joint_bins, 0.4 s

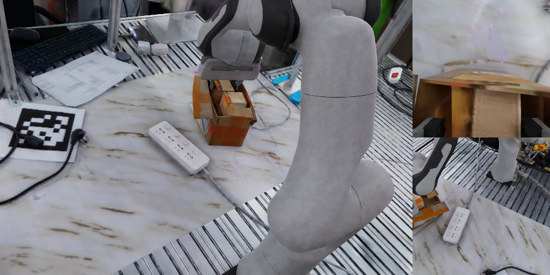R joints -4 33 -22 -113 18 142 27, 551 -264 128, -1 -1 -100, -33 -95 1, 66. Camera -90 470 815, 47 -54 -69, -56 -79 24

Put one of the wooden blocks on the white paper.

130 128 126 128 130 128 127 220
